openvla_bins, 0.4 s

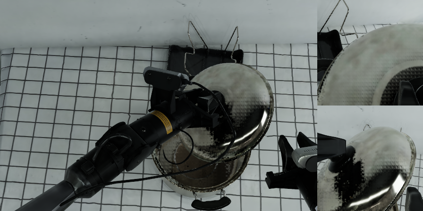R 229 62 770, -20 -64 74, 98 -14 14, 26. L 92 -16 863, 67 -37 65, 74 23 -63, 36. Camera 1085, 0 -38 -92

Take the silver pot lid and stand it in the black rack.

118 115 126 124 122 126 62 124 113 124 113 164 89 0
